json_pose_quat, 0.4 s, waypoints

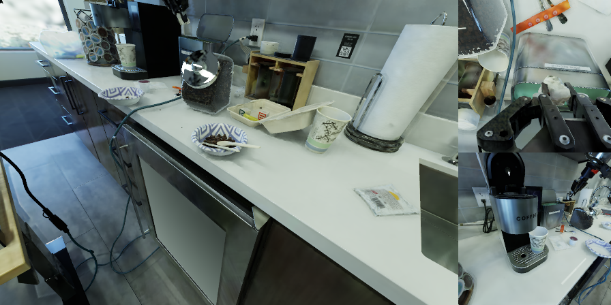R 732 56 286, 48 2 -88, -6 100 -1, 27. Camera 207 -673 282, 64 52 -56, 67 -73 10
{"arm": {"position": [0.732, 0.056, 0.286], "rotation": [0.247, -0.032, 0.968, 0.003], "gripper": 0.027}}

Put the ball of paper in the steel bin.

{"arm": {"position": [0.820, 0.088, 0.272], "rotation": [0.265, 0.019, 0.964, -0.006], "gripper": 0.000}}
